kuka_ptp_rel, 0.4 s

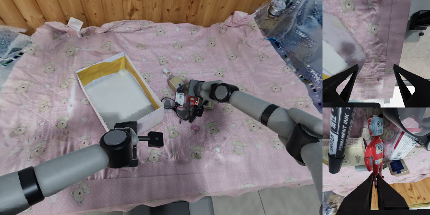R joints -53 21 -72 -59 -74 -14 -30, 591 -112 52, 55 4 -83, 14 98 14, 8. L joints -54 72 -74 -142 -6 59 -58, 302 170 167, 0 -2 -100, -100 0 0, 89. Camera 116 117 856, 43 -8 -90, -6 -100 6

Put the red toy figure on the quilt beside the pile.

R: PTP_REL {A1 -6.08, A2 8.30, A3 -0.60, A4 -11.06, A5 9.71, A6 0.12, A7 -4.74}
R: GRIP(0.0)
